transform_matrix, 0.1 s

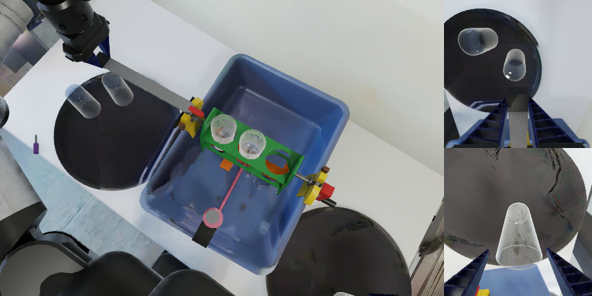R 238 -336 120, 5 26 -96, -98 18 0, 88. L 376 519 218, -1 0 -100, 100 7 -1, 30. Camera 190 22 935, 23 16 -96, 57 -82 0
right matrix: -0.169 -0.984 0.051 0.238 -0.950 0.176 0.260 -0.336 -0.264 -0.004 -0.964 0.120; gripper: 0.088
left matrix: -0.073 0.997 -0.008 0.376 0.997 0.073 0.002 0.519 0.002 -0.008 -1.000 0.218; gripper: 0.030

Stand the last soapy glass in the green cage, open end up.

right matrix: -0.170 -0.984 0.046 0.237 -0.949 0.176 0.260 -0.334 -0.264 0.000 -0.964 0.114; gripper: 0.084
left matrix: -0.074 0.997 -0.010 0.376 0.997 0.074 0.003 0.519 0.004 -0.009 -1.000 0.218; gripper: 0.000
